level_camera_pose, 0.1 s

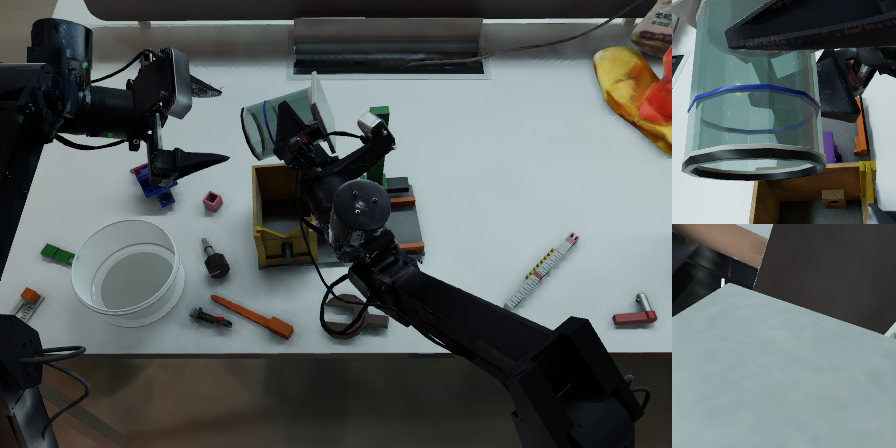R -56 593 505, -41 -12 90, 27 93 24, 70. L -154 574 487, 86 45 25, 16 21 -96, 87. Camera 852, 0 86 51, 100 0 0
R486648376459488590527593524070 L462643372586545525516521404087

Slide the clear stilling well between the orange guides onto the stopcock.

R486648376460488591527593525029 L462643372586545525516521404088
